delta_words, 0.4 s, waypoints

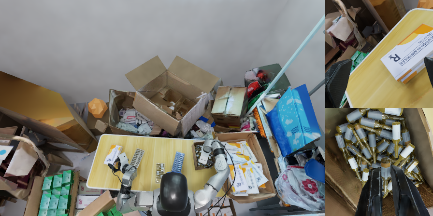R 280 1121 386, 2 100 0, -92 1 38, 9. L -321 1105 338, -79 36 50, 62 48 63, 81. Camera 1249, 0 82 57, 100 0 0

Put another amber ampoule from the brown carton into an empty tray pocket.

R left 24 up 25 near 10 tipaway 9 cw 10 tipright 3 close 7 L right 0 tipaway 0 open 1
